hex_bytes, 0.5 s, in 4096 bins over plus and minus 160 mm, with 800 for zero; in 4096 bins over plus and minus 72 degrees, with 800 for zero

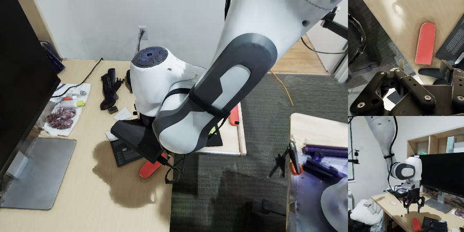R -43 615 361, 0 100 1, -80 0 61, 66. Camera 723, 0 78 62, 100 0 0

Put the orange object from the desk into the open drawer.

83B8208928007FC7F23FE
